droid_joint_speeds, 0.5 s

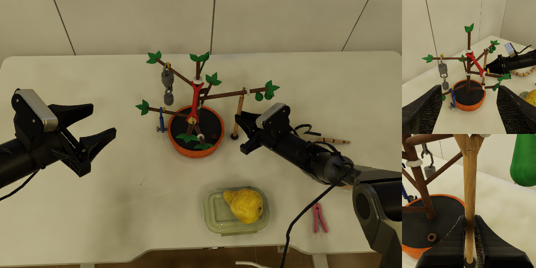R joints 8 122 -60 -50 -49 24, 482 -115 101, 68 68 -28, 70 -71 -2, 9. L joints 1 67 -50 -79 47 91, 327 163 319, 66 -69 -31, -72 -69 1, 60. Camera -2 0 855, 50 -2 -86, 1 -100 3

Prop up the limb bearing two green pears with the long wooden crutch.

[-0.02, 0.04, 0.01, 0.00, -0.03, -0.02, 1.00, 0.00, 0.00, 0.00, 0.00, 0.00, 0.00, 0.40]
